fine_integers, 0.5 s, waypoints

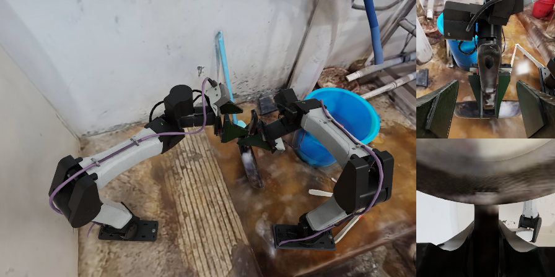R 256 -65 241, -12 78 -61, -99 -14 2, 24. L 259 -55 340, 16 -99 1, -99 -16 1, 77. Camera -165 46 877, 55 0 -84, 3 -100 2
25594,-6548,24050,-18038,15812,9082,2429,25893,-5477,34017,13252,-11192,13225,7724

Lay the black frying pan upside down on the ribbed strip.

25550,-6131,26146,-17576,15335,9539,0,25700,-5554,34420,13053,-11189,13249,7612
